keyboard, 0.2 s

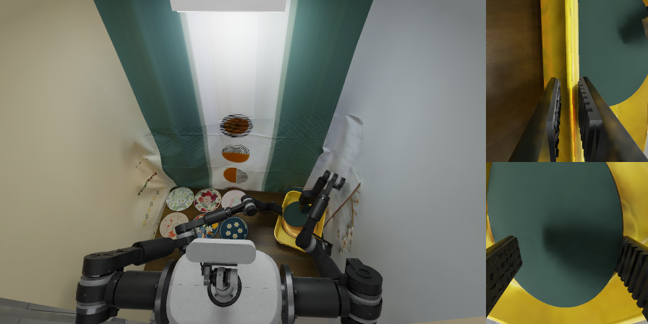R 372 1180 612, -15 98 -14, 97 18 18, 67. L 209 1202 586, 71 71 6, 68 -66 -32, 12. Camera 1276, -1 77 63, 100 1 0

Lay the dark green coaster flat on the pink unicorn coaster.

R> a7 r10 e1 j1 x3 L> x12
